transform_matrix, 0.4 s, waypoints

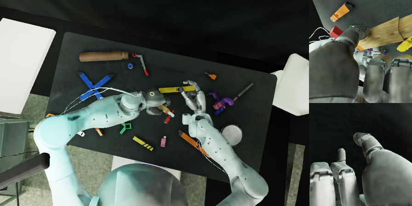R 528 -98 152, 47 88 9, -74 34 59, 30, tips -49 -77 198, -47 -115 199, -27 -79 96, -7 -82 91, 12 -87 82. L 407 -28 117, -29 -37 -88, 89 -43 -11, 17, tips -46 82 192, -49 111 194, -26 78 96, -7 82 92, 11 86 82. Camera 381 10 1287, 4 1 -100, 16 -99 0
right matrix: -0.483 -0.736 0.475 0.528 0.345 0.338 0.875 -0.098 -0.804 0.587 0.091 0.152; gripper: 0.030; thumb: -0.049 -0.077 0.198; index: -0.047 -0.115 0.199; middle: -0.027 -0.079 0.096; ring: -0.007 -0.082 0.091; little: 0.012 -0.087 0.082
left matrix: 0.342 0.894 -0.291 0.407 0.822 -0.434 -0.368 -0.028 -0.455 -0.114 -0.883 0.117; gripper: 0.017; thumb: -0.046 0.082 0.192; index: -0.049 0.111 0.194; middle: -0.026 0.078 0.096; ring: -0.007 0.082 0.092; little: 0.011 0.086 0.082

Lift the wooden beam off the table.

right matrix: -0.484 -0.735 0.474 0.528 0.346 0.337 0.876 -0.098 -0.804 0.588 0.091 0.152
left matrix: 0.196 0.898 -0.393 0.426 0.761 -0.392 -0.516 -0.055 -0.618 -0.198 -0.761 0.170; gripper: 0.000
